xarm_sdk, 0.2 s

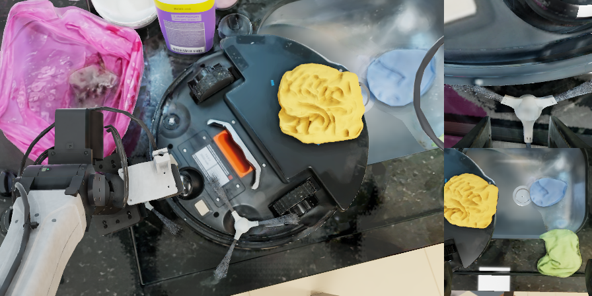R 279 -288 303, 45 3 -89, 3 -100 -1, 98. L 306 147 21, 7 -25 -97, -99 -10 -5, 44. Camera 163 40 790, 23 -6 -97, -23 -97 0
right.set_servo_cartesian([279.1, -287.8, 303.2, -179.1, -27.0, 1.3])
right.set_gripper_position(850)
left.set_servo_cartesian([306.3, 146.7, 21.1, -177.3, -14.7, -84.7])
left.set_gripper_position(378)

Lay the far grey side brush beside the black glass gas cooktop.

right.set_servo_cartesian([279.1, -287.8, 303.3, -179.2, -27.1, 1.3])
left.set_servo_cartesian([305.0, 147.5, 13.6, -179.1, -13.9, -83.2])
left.set_gripper_position(391)
